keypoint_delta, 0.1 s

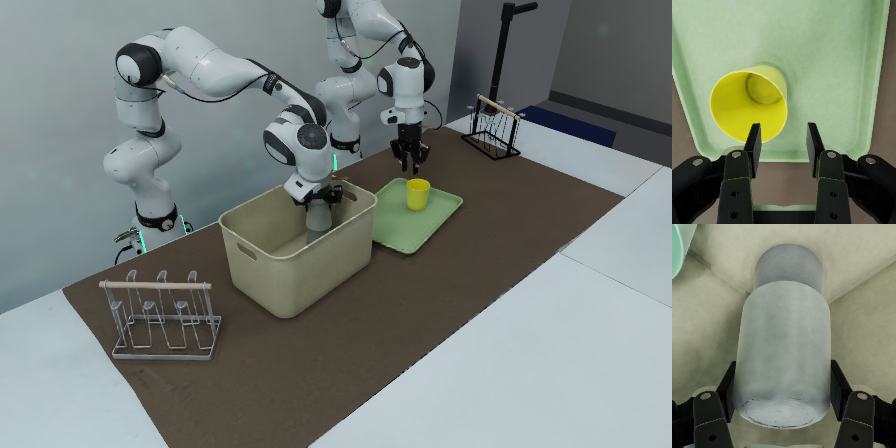R -52 808 1254, 1 88 47, -100 3 -3, 64. L 240 805 1476, 9 99 -7, -76 11 64, 39. Camera 935, 0 57 82, 100 0 0

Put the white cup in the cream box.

R497521501463502496542501499 L496495490491501498508501507
